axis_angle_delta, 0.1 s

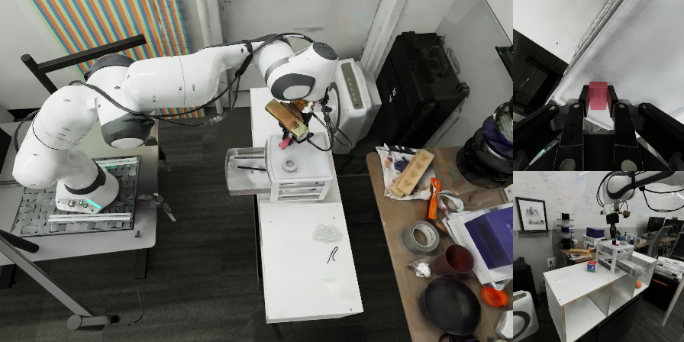R 691 49 498, -20 -10 -97, 62 -79 -4, 21. Camera 559 -516 1403, 2 45 -89, 100 -6 -1

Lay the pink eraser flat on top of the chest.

position: 0.6 -0.3 -0.4; rotation: -0.86 -0.07 -0.51 2.9; gripper: 4.1
